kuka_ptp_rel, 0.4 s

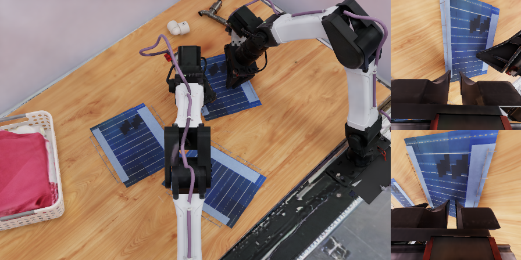R joints 4 110 69 -25 -10 33, 401 -221 20, 39 22 -90, -37 -85 -37, 16. L joints -43 138 115 -31 8 -27, 400 -116 35, 32 -49 -81, -38 -85 37, 23. Camera -190 460 1186, 39 -36 -85, -68 -74 0

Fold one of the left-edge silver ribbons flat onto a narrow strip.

R: PTP_REL {A1 0.00, A2 -0.04, A3 -0.05, A4 0.02, A5 0.00, A6 0.00}
R: GRIP(15.4)
L: PTP_REL {A1 -0.03, A2 -0.38, A3 -0.52, A4 0.27, A5 -0.13, A6 -0.29}
L: GRIP(15.2)
